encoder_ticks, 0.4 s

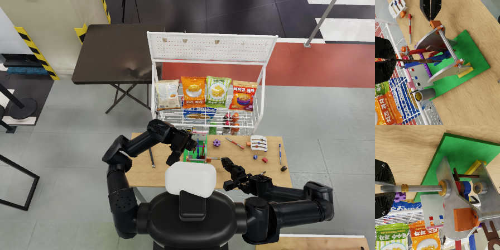R joints 135 -100 -77 -126 10 22 -26, 387 -205 76, 77 47 -43, 50 -3 87, 11. L joints -62 24 -53 -113 -31 -55 -100, 402 -26 288, 40 -29 -87, 58 81 -1, 4. Camera -112 20 1347, 50 -1 -86, 0 -100 1
3582,907,1170,616,2161,2296,1755,11,1343,2322,1447,761,1694,1420,911,4

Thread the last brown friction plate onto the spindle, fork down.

3582,907,1170,616,2161,2296,1755,0,1388,2330,1349,683,1534,1675,899,0
